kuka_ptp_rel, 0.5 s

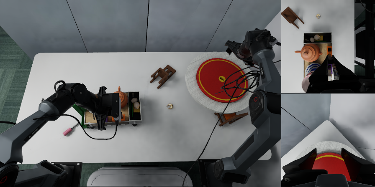R joints -10 118 -102 -18 58 37, 480 -453 179, 32 -29 -90, -65 -76 1, 75. L joints -24 83 -51 -27 52 76, 222 111 166, 2 -41 -91, -100 -5 0, 10. Camera 2 12 837, 41 -2 -91, -1 -100 1

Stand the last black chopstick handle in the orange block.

R: GRIP(76.0)
L: PTP_REL {A1 0.08, A2 1.07, A3 1.77, A4 -1.07, A5 -2.44, A6 1.78}
L: GRIP(0.0)
